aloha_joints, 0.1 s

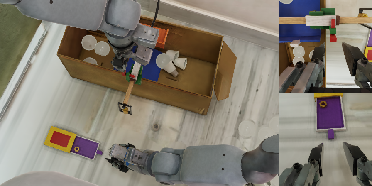R joints -10 74 -102 82 52 -1 8, 213 129 50, 1 67 -75, 100 -1 0, 32. L joints -52 -71 121 -94 -72 30 30, 450 140 301, -2 0 -100, -100 -2 2, 27. Camera 110 -14 1211, 29 9 -95, 30 -95 0
[-0.904, -1.245, 2.118, -1.645, -1.262, 0.518, 0.520, 0.26, -0.177, 1.283, -1.773, 1.435, 0.904, -0.013, 0.140, 0.32]

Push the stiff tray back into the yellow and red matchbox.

[-0.930, -1.266, 2.147, -1.653, -1.294, 0.494, 0.518, 0.28, -0.177, 1.283, -1.773, 1.435, 0.904, -0.013, 0.140, 0.31]
